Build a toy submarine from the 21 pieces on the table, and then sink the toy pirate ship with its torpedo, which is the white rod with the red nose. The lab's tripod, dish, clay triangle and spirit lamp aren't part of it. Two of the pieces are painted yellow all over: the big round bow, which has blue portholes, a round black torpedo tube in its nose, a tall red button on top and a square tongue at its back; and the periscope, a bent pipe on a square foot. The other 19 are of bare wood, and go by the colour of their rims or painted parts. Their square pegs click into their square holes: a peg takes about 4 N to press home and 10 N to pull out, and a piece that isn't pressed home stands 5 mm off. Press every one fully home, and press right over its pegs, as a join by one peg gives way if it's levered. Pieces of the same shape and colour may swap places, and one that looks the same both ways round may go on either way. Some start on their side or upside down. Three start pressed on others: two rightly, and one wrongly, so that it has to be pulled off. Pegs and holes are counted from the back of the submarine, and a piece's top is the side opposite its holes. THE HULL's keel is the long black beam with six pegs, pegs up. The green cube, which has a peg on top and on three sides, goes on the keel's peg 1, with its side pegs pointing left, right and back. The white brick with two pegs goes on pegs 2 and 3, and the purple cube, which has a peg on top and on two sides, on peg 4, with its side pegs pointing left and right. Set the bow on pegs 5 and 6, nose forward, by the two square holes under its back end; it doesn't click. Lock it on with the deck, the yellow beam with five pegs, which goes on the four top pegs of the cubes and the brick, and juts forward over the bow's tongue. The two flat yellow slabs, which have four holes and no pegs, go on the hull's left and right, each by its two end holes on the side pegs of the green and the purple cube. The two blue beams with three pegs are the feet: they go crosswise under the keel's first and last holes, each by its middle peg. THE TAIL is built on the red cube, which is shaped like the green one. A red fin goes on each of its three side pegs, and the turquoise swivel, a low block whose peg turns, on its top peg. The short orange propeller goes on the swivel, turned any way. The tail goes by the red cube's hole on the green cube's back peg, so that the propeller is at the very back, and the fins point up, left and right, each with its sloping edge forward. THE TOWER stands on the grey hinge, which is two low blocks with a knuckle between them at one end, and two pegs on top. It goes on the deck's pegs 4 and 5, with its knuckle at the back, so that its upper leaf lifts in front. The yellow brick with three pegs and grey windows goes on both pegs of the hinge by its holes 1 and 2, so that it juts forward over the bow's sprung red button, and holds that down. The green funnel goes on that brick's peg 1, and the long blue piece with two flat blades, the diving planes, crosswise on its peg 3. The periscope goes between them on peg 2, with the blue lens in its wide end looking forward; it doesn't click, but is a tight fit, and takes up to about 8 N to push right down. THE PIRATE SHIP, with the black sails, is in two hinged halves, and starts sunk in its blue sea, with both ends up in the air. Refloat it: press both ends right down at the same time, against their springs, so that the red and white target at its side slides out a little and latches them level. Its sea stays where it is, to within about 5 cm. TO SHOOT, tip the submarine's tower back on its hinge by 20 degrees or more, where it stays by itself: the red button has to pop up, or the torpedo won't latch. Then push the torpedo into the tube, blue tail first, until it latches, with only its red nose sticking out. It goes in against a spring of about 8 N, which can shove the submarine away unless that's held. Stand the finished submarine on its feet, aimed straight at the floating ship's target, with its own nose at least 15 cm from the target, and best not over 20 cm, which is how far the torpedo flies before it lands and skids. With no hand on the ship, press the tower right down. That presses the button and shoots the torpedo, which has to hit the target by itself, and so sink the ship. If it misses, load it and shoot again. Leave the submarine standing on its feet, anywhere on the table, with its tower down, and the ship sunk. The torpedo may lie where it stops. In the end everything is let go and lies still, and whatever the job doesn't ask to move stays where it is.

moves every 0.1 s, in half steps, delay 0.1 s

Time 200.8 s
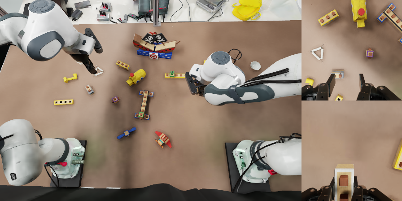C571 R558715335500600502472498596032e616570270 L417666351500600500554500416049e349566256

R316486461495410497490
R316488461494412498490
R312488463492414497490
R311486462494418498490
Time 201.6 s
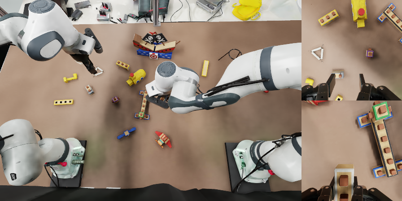C571 R505710322500600503410499544032e599581282 L417666351500600500554500416049e349566256

R337496465492452497490
R369512471494464498490
R396528474494474498490
R435536482495482497490
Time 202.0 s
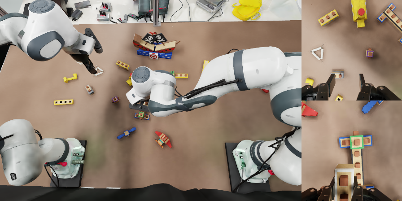C571 R483710317500600502403499524032e587591288 L417666351500600500554500416049e349566256

R465538487497488498490
R483522494497492498490
R489504498498492499490
R489488498498494499490
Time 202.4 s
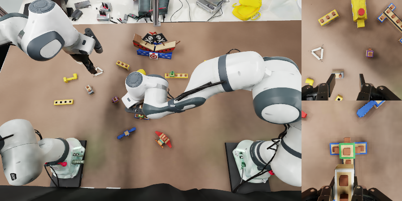C571 R478718315501600500402501520032e582598290 L417666351500600500554500416049e349566256

R488482497500494500490
R489482495500494500490
R493484493498492499490
R494486494498494499490
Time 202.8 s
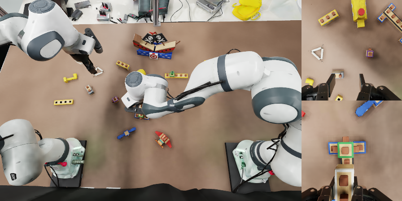C571 R477718316500600501402500519032e582599290 L417666351500600500554500416049e349566256

R499488494
R502492494
R503496495
R503498495
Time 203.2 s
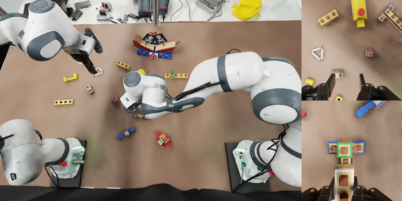C571 R476716316501600501401501517032e581599290 L417666351500600500554500416049e349566256

R503498495
R502498494
R502498494
R502498497
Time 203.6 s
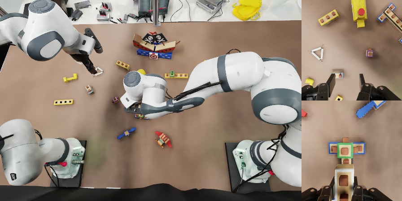C571 R476716315501600501401501517032e581599290 L417666351500600500554500416049e349566256

R503498499
hold
hold
hold
